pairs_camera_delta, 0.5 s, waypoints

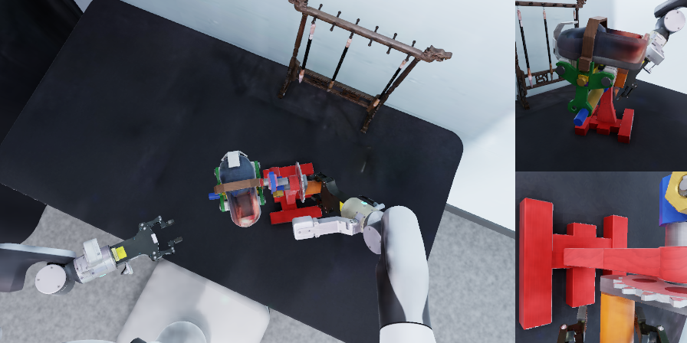R 148 42 960, -43 -31 85, -14 -91 -40, 49. L -198 141 883, 88 -34 32, 43 87 -23, 37. Camera 1029, 0 -24 -97

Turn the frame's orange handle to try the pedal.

R: position x=+1 y=-4 z=-4 rotation rx=+0.6 ry=+0.0 rz=+0.0 grip=+6 | L: position x=+0 y=+0 z=+0 grip=+1
